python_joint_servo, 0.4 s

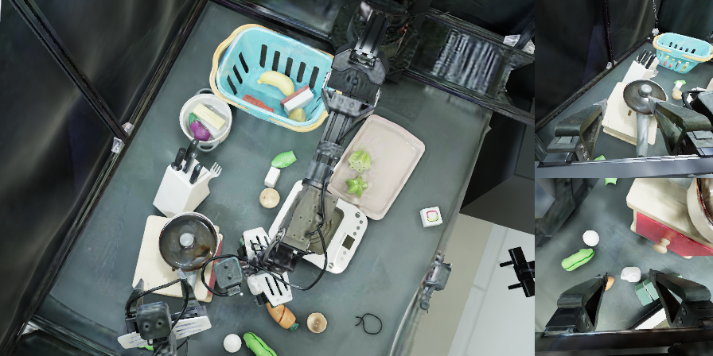R joints 2 48 -46 -17 64 53, 22 178 88, 24 39 -89, 71 -69 -11, 62. L joints 37 -57 66 -1 11 0, 164 248 220, 55 -75 -37, -80 -60 3, 62. Camera -47 257 1250, 11 -24 -96, -91 -41 0
right.servo_j([0.038, 0.846, -0.801, -0.294, 1.121, 0.923])
right.gripper.move(0.062)
left.servo_j([0.651, -0.996, 1.161, -0.025, 0.187, 0.000])
left.gripper.move(0.062)

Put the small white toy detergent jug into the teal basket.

right.servo_j([0.042, 0.806, -0.667, -0.311, 1.010, 0.942])
left.servo_j([0.651, -0.996, 1.160, -0.025, 0.187, 0.000])
